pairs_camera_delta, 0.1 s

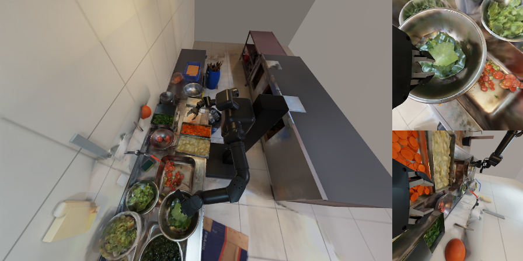R -69 -144 1276, -60 76 -23, -79 -61 3, 62. L -79 595 887, -13 56 82, 76 -47 44, 28. Camera 1185, 1 -53 -85

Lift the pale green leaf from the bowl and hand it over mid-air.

R: position x=-23 y=+31 z=-31 rotation rx=+0.2 ry=-7.4 rz=-3.5 grip=+1 | L: position x=-18 y=+30 z=+5 rotation rx=-2.3 ry=+2.6 rz=-0.1 grip=-1
